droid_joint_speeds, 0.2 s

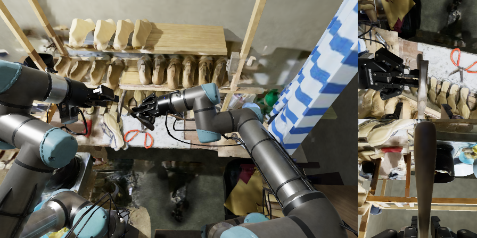R joints 103 -98 116 -137 -27 -58, 363 163 408, 0 92 -39, -100 0 0, 21. L joints 67 -127 105 -105 -105 -35, 340 227 502, 42 -46 -78, 1 86 -50, 55. Camera -91 -33 1047, 56 4 -83, 4 -100 -1

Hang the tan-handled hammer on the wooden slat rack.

[0.00, 0.00, 0.00, 0.00, 0.00, 0.00, 1.00, -0.06, 0.01, 0.06, -0.07, 0.05, -0.03, 0.44]
